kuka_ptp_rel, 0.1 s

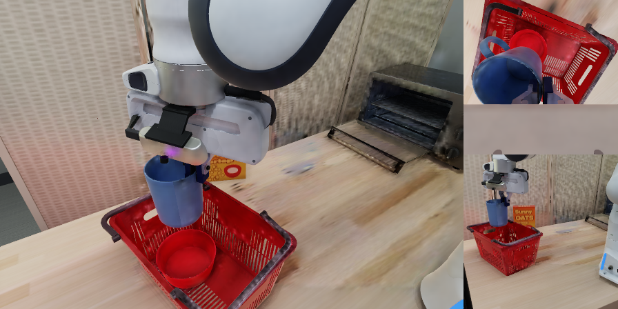R joints 25 -10 23 -141 4 134 -34, 316 348 267, 4 2 -100, -84 -55 -5, 5. Camera 8 477 502, 72 -45 -53, -54 -84 -2

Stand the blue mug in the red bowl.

PTP_REL {A1 0.00, A2 2.49, A3 0.02, A4 -0.87, A5 -1.46, A6 3.22, A7 1.15}
GRIP(0.0)
